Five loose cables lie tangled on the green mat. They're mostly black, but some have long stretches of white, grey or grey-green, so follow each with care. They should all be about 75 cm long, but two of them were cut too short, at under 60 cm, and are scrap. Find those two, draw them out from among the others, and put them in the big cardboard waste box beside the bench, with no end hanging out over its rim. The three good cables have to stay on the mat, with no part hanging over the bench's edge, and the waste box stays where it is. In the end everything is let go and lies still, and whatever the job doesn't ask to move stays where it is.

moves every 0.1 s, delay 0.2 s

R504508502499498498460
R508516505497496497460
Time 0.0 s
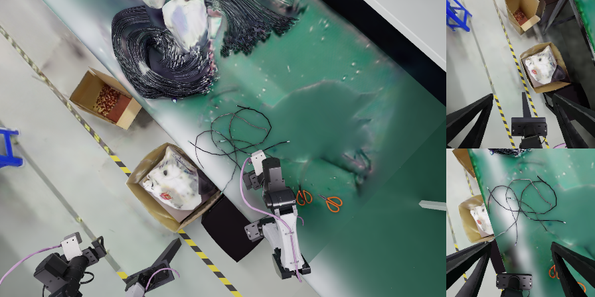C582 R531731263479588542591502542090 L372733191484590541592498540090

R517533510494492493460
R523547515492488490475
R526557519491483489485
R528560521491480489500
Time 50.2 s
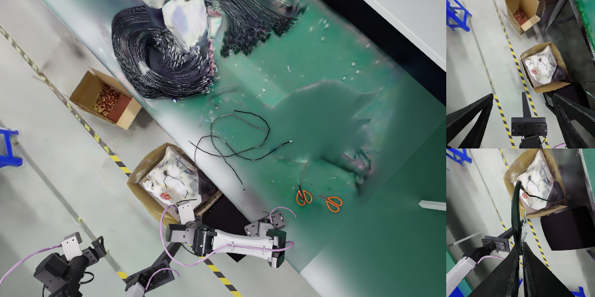C582 R457747206461592503587536532004 L372733191484590541592498540090

R495488500504496503497
R495491500503498503497
R495491500502499503497
R495491501502499503497
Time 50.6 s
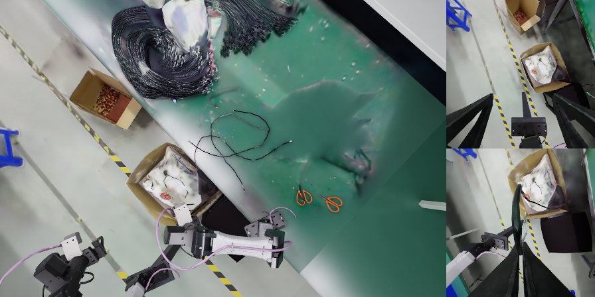C582 R456745206460592503585536539004 L372733191484590541592498540090

R495491501502499503497
R496492501502499503497
R497495501
R498497501
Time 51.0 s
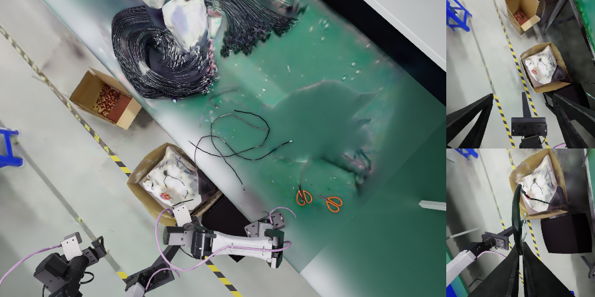C582 R456744205459591503584537541004 L372733191484590541592498540090

R498498501
hold
hold
hold
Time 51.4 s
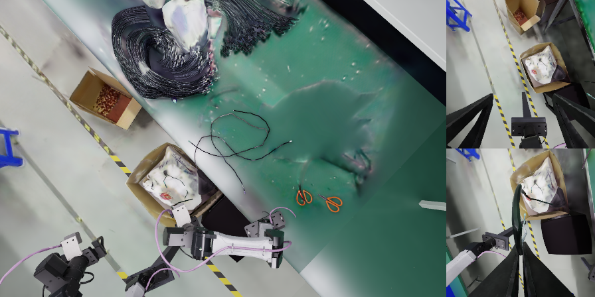C582 R455743206458591504583537541004 L372733191484590541592498540090

hold
hold
hold
hold
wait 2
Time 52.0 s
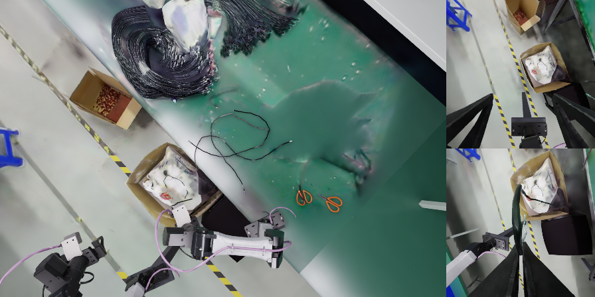C582 R455743206458591504583537541004 L372733191484590541592498540090

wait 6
R496506505501499500497
R492513510502498500497
R483528522505496500497
R475543532506494499497
R468554542508492498497
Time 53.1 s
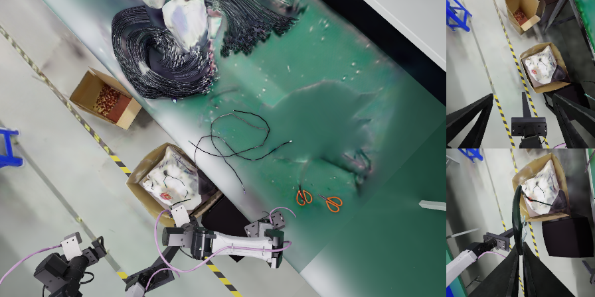C582 R453743206456590504582538543004 L372733191484590541592498540090

R463556544509490500497
R460555543510488501497
R460553542511488502497
R462556540510488503497
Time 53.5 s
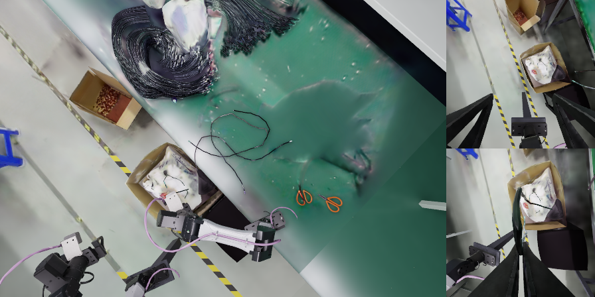C582 R445760219460591508580531551004 L372733191484590541592498540090

R466559538510489503497
R472565533509491503497
R475568529508492503497
R481572521506494503497
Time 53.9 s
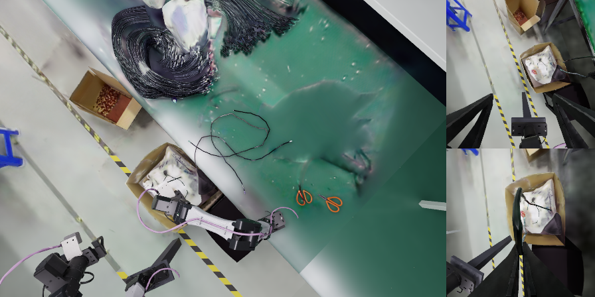C582 R435776229459590512575527560004 L372733191484590541592498540090

R485573517505496503497
R490574512504498504497
R492574509503499505497
R494575508502500505497
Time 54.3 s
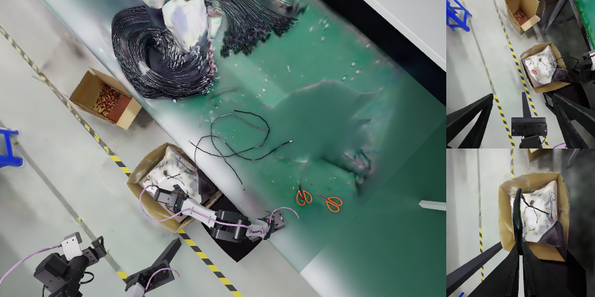C582 R430803235458590514571523567004 L372733191484590541592498540090

R494575507502500505497
R495574507502501505497
R496574507501501505497
R497574506501501505497
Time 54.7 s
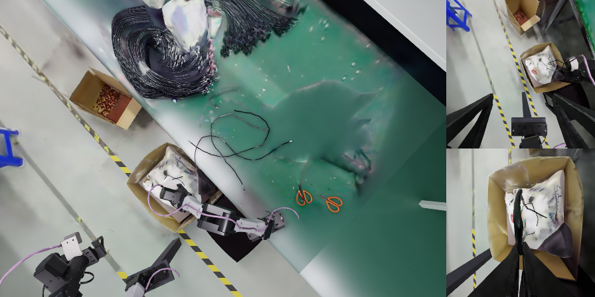C582 R429828236458589514570522568004 L372733191484590541592498540090

R495572507501501506497
R493568507502501506497
R492566508502501506497
R494561507501501505497
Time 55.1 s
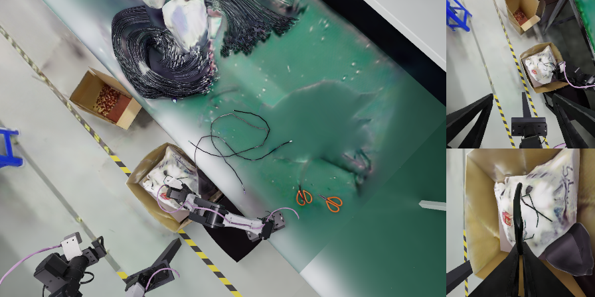C582 R431854236457589514570522568004 L372733191484590541592498540090

R498560505501501504497
R504555503
R505550503
R505541503
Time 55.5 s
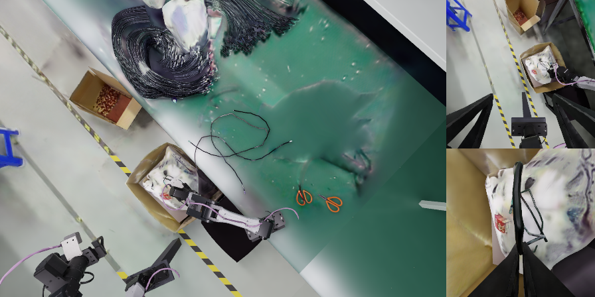C582 R428874237453587516568525569004 L372733191484590541592498540090

R504534503
R505526503
R506521502
R507515502
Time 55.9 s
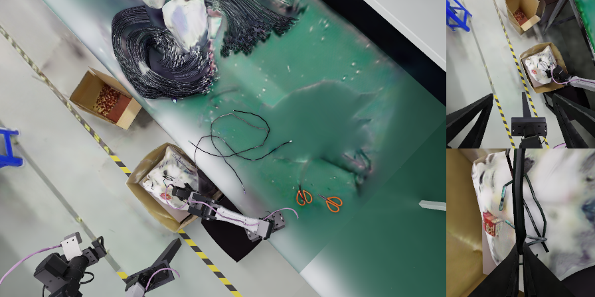C582 R428886237452586516568525569004 L372733191484590541592498540090

R509512501
R510511501
R511510501
R511510501
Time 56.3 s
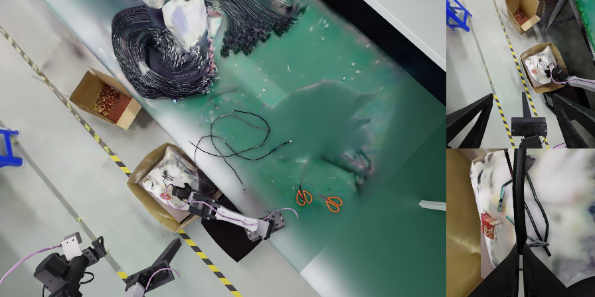C582 R426888237451585517568526569004 L372733191484590541592498540090

R511510501
R511510501
R510508500
R507506500
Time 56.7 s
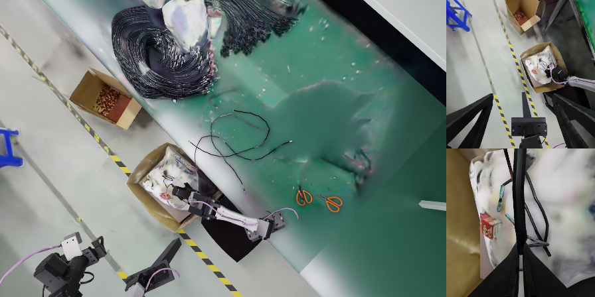C582 R427889237451585517568526569004 L372733191484590541592498540090

R504503498
R502501498
R501500498
R501500498
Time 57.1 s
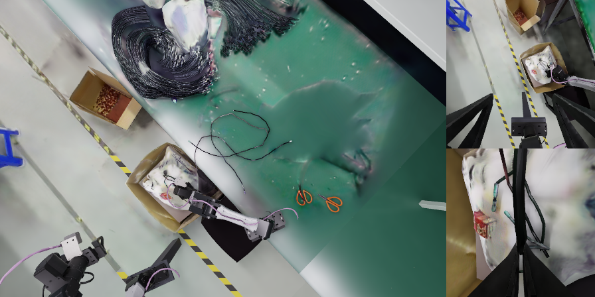C582 R429890238452586517569525568004 L372733191484590541592498540090

R501500498
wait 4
R498499499
R498498500
R498498500
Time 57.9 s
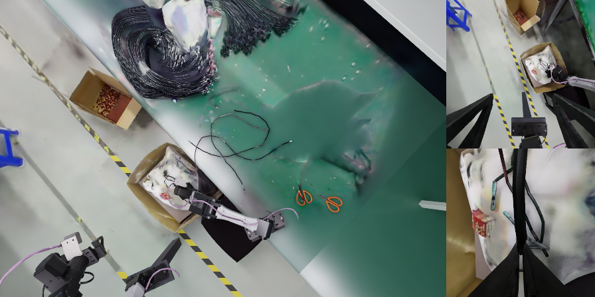C582 R430891238453587517569525568004 L372733191484590541592498540090

R498498500
R498498500
R498498501500500501527
R498498501500500501527
R498498501500500501518
R498498500
R498498501
R497498501
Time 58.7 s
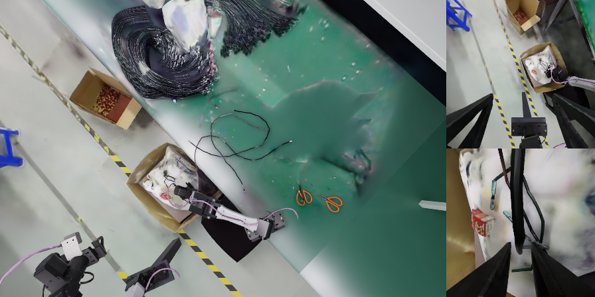C582 R430891237453587516569525568030 L372733191484590541592498540090

R497498501
R496498501
R497498501
R497498501
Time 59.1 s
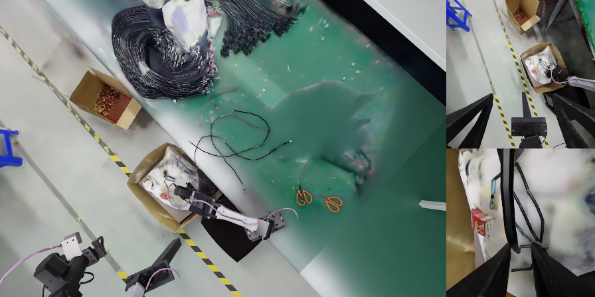C582 R430891237453587516569525568030 L372733191484590541592498540090

R496498501
R497498501
R497498501
R498498501
R498498501
R498499501
R498499500
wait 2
R499489501
R500479501
R500457502
R495435504
R490416507501500503500
R488409508502500504500
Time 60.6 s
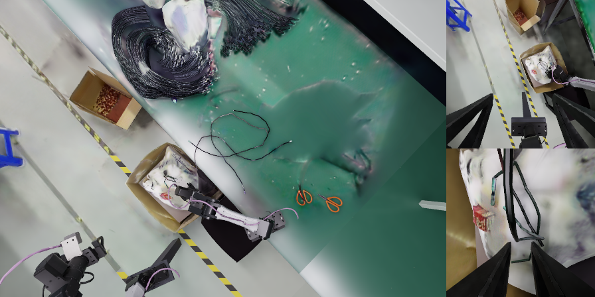C582 R433886236455588516570524568030 L372733191484590541592498540090

R495411507
R503419504
R510425502499499496500
R513427501499499495500
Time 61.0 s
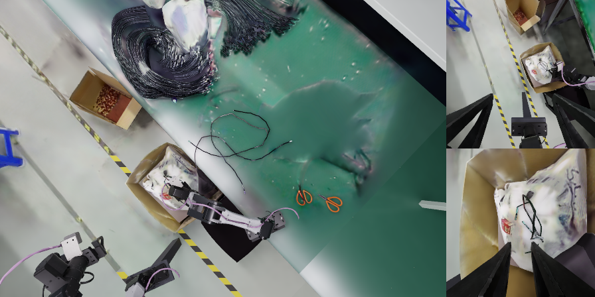C582 R427856239449584518568527568030 L372733191484590541592498540090

R514426500499499495500
R515426499498499494500
R516427498498499494500
R517428498498499493500
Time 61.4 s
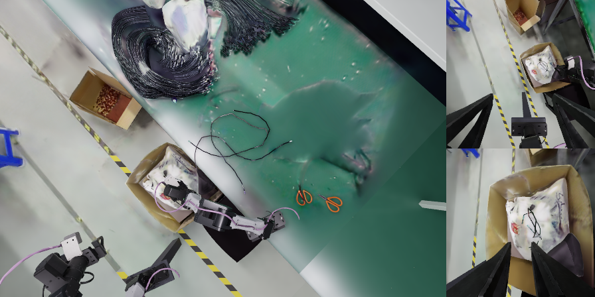C582 R427833241448583518568527568030 L372733191484590541592498540090

R520430502497501492500
R521428506496503491500
R527431518493508489500
R535434527489513487500
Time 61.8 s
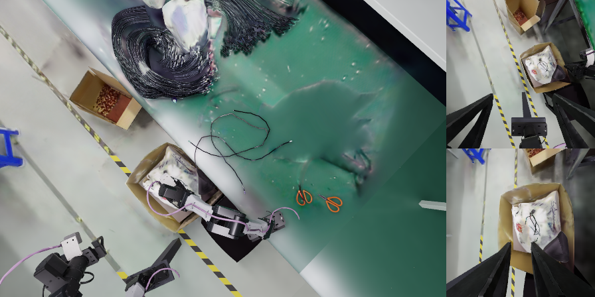C582 R428804242448584518569528567030 L372733191484590541592498540090

R548454540485521483500
R559473546481527478500
R567498549479532475500
R568520548478534473500
